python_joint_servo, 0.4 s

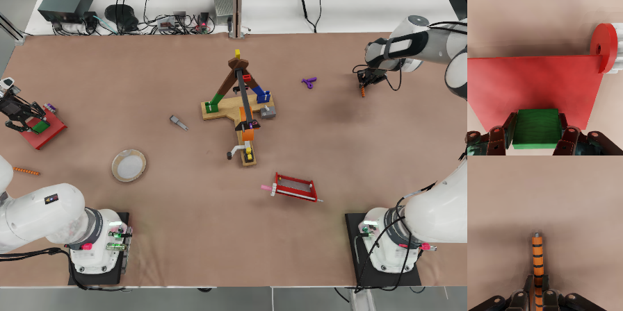R joints -3 39 -4 -105 6 144 -3, 645 -591 15, 1 1 -100, -11 -99 -1, 10. L joints 24 36 16 -103 -16 116 3, 416 862 45, -26 -30 -92, 75 -66 0, 51. Camera -53 19 934, 35 1 -94, 0 -100 -1
right.servo_j([-0.054, 0.678, -0.062, -1.826, 0.099, 2.520, -0.046])
right.gripper.move(0.010)
left.servo_j([0.425, 0.634, 0.286, -1.802, -0.276, 2.016, 0.051])
left.gripper.move(0.051)

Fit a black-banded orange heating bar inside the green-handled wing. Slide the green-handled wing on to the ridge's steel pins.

right.gripper.move(0.000)
left.servo_j([0.397, 0.473, 0.290, -1.875, -0.243, 1.911, 0.102])
left.gripper.move(0.011)
